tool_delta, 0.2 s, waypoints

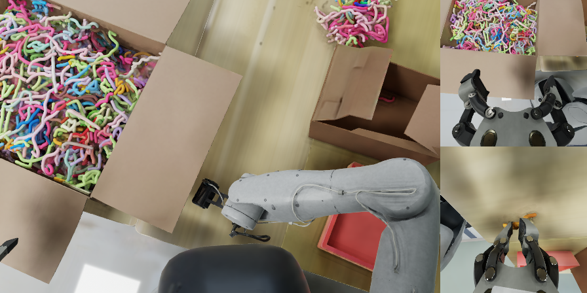R 60 1227 106, 0 100 0, 47 0 89, 12. L -452 929 51, 27 60 75, 94 -2 -33, 121. Camera 1259, 0 98 22, 100 0 0

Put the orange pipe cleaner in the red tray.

R482503482500500501488
